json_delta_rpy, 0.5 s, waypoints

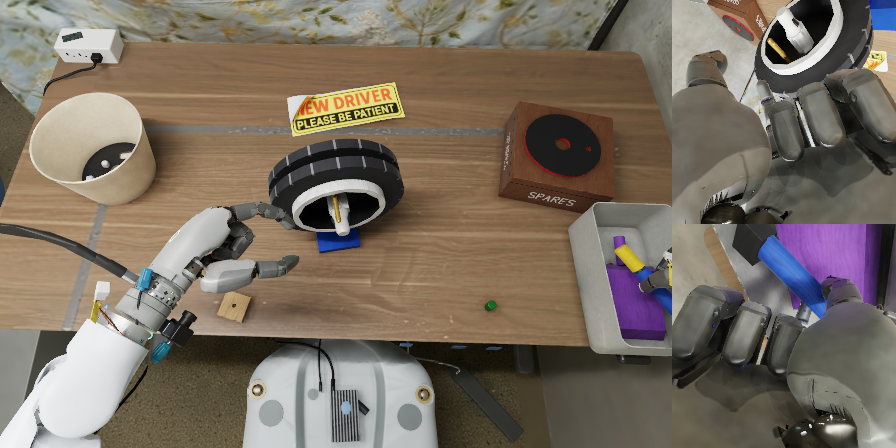R 375 -538 100, -22 2 -98, -55 83 13, 19, tips -34 -158 232, -32 -187 233, -9 -152 134, 12 -153 130, 32 -156 123. L 376 70 285, 11 -82 -56, 99 16 -4, 38, tips -56 145 228, -56 195 230, -23 155 128, -2 156 126, 18 165 120. Camera 163 4 823, 41 0 -91, 0 -100 0

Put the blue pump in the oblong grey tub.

{"right": {"position": {"x": 0.4, "y": 0.1, "z": -28.8}, "rotation": {"roll": 0.3, "pitch": 0.0, "yaw": -0.1}, "grip": 0.00, "thumb": {"thumb_x": -0.1, "thumb_y": 0.1, "thumb_z": 0.0}}, "left": {"position": {"x": 0.1, "y": -0.1, "z": -0.1}, "rotation": {"roll": 0.0, "pitch": 0.1, "yaw": 0.0}, "grip": 0.43, "thumb": {"thumb_x": 0.4, "thumb_y": 0.8, "thumb_z": -0.1}, "index": {"index_x": 0.1, "index_y": -0.3, "index_z": 0.0}}}
